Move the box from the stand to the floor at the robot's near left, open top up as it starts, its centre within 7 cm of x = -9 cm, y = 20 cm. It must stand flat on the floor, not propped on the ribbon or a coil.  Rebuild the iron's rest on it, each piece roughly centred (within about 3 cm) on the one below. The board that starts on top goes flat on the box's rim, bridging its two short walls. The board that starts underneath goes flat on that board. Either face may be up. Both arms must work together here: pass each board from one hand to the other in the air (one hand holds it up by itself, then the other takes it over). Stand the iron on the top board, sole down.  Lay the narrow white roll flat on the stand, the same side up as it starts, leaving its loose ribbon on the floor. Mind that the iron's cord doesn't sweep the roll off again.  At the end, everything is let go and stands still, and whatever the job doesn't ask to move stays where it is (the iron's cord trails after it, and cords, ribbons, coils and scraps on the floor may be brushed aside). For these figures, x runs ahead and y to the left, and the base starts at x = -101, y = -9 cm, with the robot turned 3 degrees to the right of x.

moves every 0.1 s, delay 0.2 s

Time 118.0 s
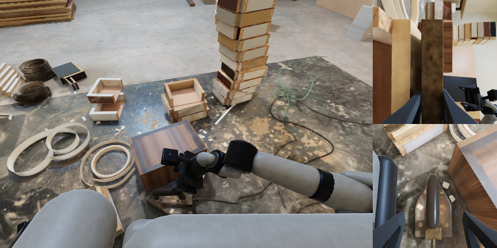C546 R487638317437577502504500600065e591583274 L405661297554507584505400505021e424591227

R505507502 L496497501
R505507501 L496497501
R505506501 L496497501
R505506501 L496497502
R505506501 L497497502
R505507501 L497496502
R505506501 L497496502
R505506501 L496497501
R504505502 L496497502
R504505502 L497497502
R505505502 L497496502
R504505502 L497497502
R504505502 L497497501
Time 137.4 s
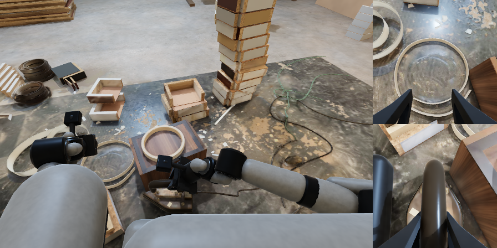C546 R483644316437578502504500600025e587587274 L410631348488573567599501517043e445606242

R479436507506497509490 L471499489503499501500
R481431507506497509490 L460500483503497501500
R479439509507497510490 L475501488
R476439509508496510490 L476501489502499501500
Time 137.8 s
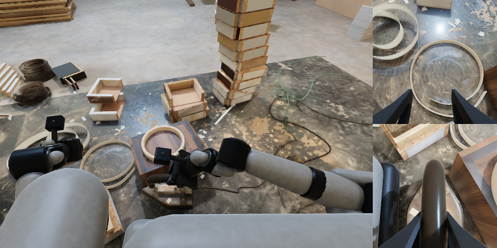C546 R483636316438578502504500600025e588584276 L401630345486571569598501518043e443605239

R476438506507496508490 L471499489503499501500
R473432504506496508490 L460499484503497502500
R470436504507495511490 L474500489
R461439504508494512490e484490521 L476500490502499500500
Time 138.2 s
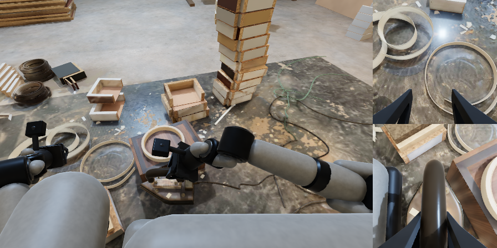C546 R483626316439579502505500600025e588582279 L388630340484567572598501521043e441604235

R456443502508493510490e477490525 L470498489503499500500
R453444500507493509490 L461497484503497502500
R460449500507494510490 L475499489
R456454498506494510490 L476499490502499500500
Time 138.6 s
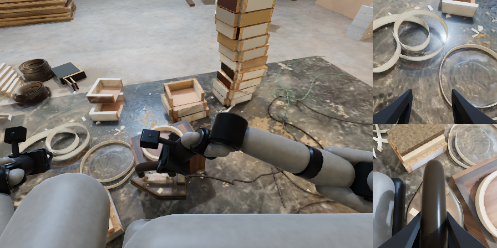C546 R476617316438578502502499600025e583580284 L377630336482564575597500523043e439603234

R451460497506493509490 L469498488503499500500
R446461496506493509490 L461496485503497502500
R454457498506494510490 L475496491
R452455499507494511490 L479496494502499501500
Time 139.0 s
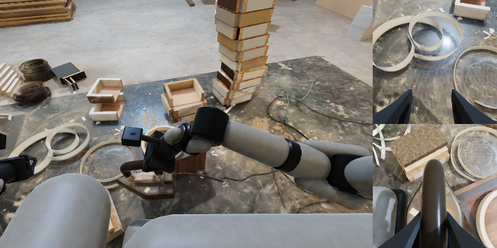C546 R467615315438579499498500600025e574580289 L366630331480561576597500525043e437601233

R447457500507493511490 L476495493503499501500
R442460498506493510490 L470495489503498501500
R440458494506492511490 L482496494
R437454491506491512490 L493496498
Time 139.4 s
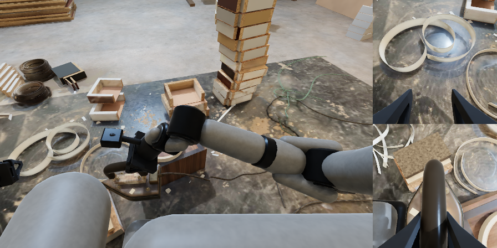C546 R456615314438579497494500600025e564580292 L357630328478559578596500527043e435600234

R437453490505491512490 L499496501
R438456490505491512490 L499496501
R438459488505491512490 L499496501
R440461487505491512490 L499496501
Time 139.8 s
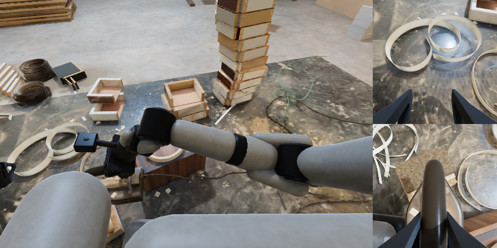C546 R441616312439579493489500599025e551578295 L354630326477558578596500528043e434599234

R441462484503490512490 L498497501
R440464481503490513490 L499498501
R442464480503490513490
R442465478502490513490
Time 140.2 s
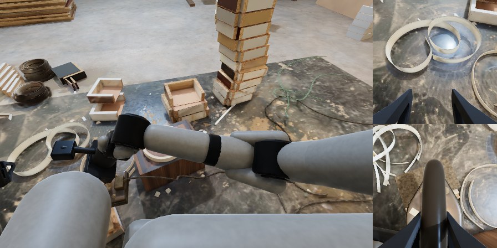C546 R429620310440579489481499598025e539576295 L354629327477558578596500527043e434599234

R441465477502490513490
R444463478502491513490
R448464480501491513490
R450467482501492514490
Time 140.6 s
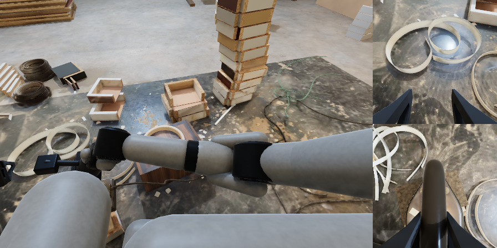C546 R418627305441579485474499597025e530575293 L353629327477558578596500527043e434599235

R456469486502494514490
R463469488501496513490
R468467491501497512490
R470465493502497511490
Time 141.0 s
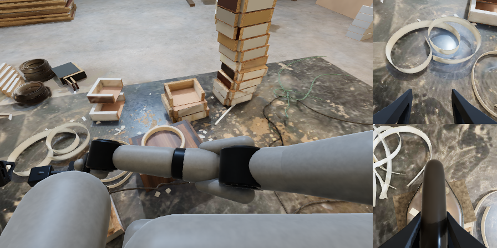C546 R413633302441579482470499595025e524574290 L353629327477558578596500527043e434599235

R475468494502497509490
R481475495501498506490
R486481496501498505490
R489485496501499504490
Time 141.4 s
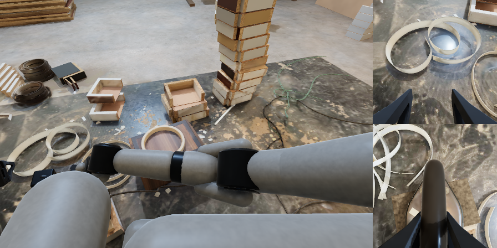C546 R413637302441579481470500595025e523575289 L353629327477558578596500527043e434599235

R491489496501499503490
R491488496500499503490
R493491498500499502490
R495494498
R496496497500499501490
R497498498500500500490
R499500499
R500501500500500499490
hold
R499499499e500505497
R498499499e500505497
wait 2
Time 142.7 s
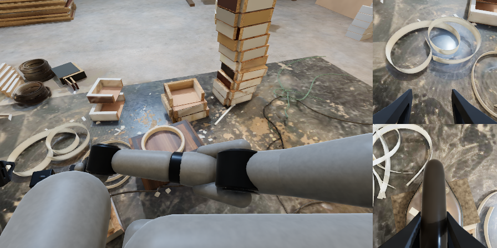C546 R412637302442579482470500595025e522575289 L353629327477558578596500527043e434599235

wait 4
R499500498500500501540
R500500498500500501540
R501501499499500500536
R500500500499500500516
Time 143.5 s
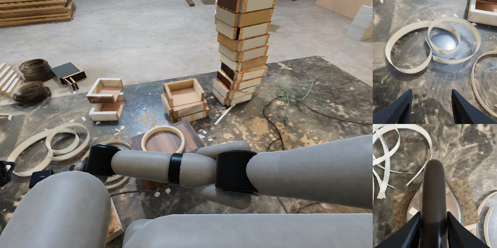C546 R412637301442579482470499595039e522575288 L353629327477558578596500527043e434599235

hold
hold
hold
hold
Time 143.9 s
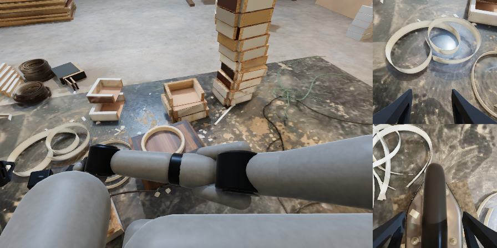C546 R412636301441579482469499595065e522576289 L353629327477558578596500527043e434599235

R504492501
R506483501
R511474503
R516471504
R526479509500500501500
R533488512499501503500
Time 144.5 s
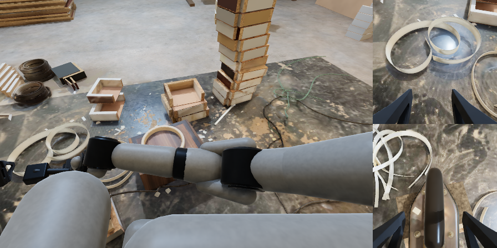C546 R414628302440578482470499595065e526575291 L353629327477558578596500527043e434599235

R534498512
R535503512498502501500
R535500512499501503500
R536500514499501504500
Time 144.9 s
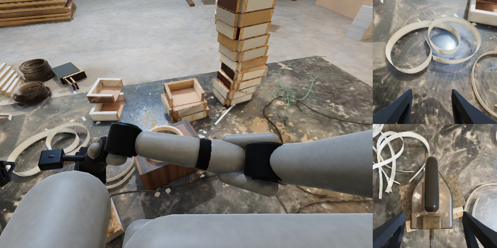C546 R424621306437576483471498596065e538577294 L353629327477558578596500527043e434599235

R535502513499501503500
R531501510498501503500
R526500508
R521500507499500502500
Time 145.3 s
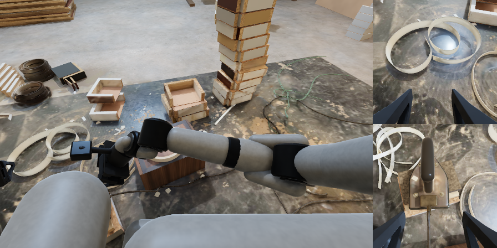C546 R437621311432572484473497596065e552579294 L353629327477558578596500527043e434599235

R515499504
R513500502
R511499502499500501500
R509499502
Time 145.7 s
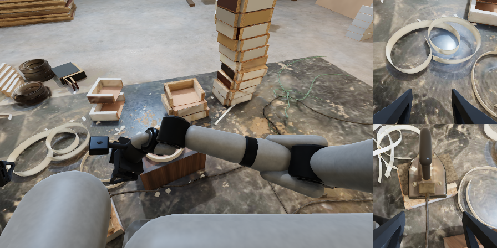C546 R444621314431570484474496597065e560579294 L353629327477558578596500527043e434599235

R508499502499500502500
R508499501
R508499501
R508500500
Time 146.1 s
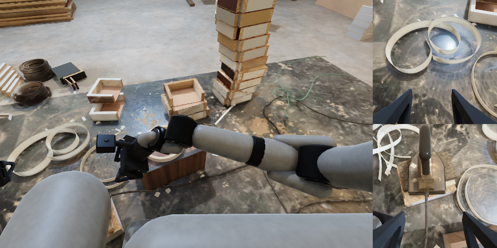C546 R447620316429569485475496597065e563579293 L353629327477558578596500527043e433599235

R504499499
R502499499
R501499498
R501499498
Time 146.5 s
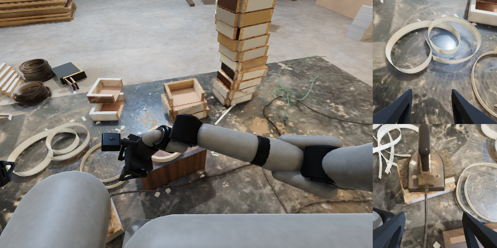C546 R449620317429569484475496597065e565578293 L353629327477558578596500527043e433599235

R501499498
R500499498
hold
hold
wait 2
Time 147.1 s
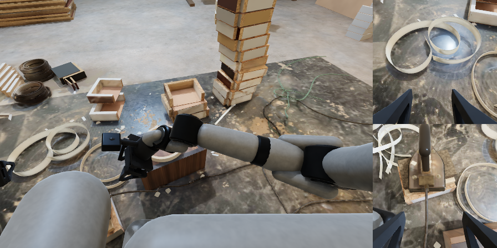C546 R449620316429569484475496597065e565578293 L353629327477558578596500527043e433599235

hold
hold
hold
hold
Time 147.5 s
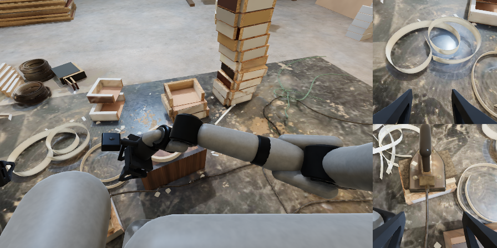C546 R449620316429569484475497597065e565578293 L353629327477558578596500527043e433599235

hold
hold
hold
hold
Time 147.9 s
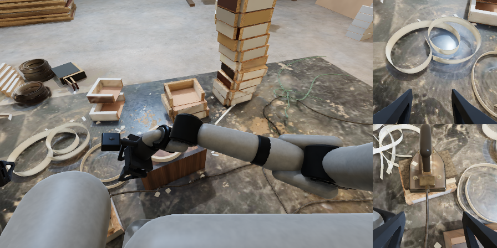C546 R449620316429569484474497597065e565578293 L353629327477558578596500527043e433599235

hold
hold
hold
hold
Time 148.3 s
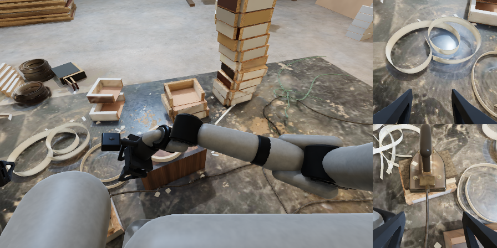C546 R449620316429569484474497597065e565578293 L353629327477558578596500527043e433599235

done
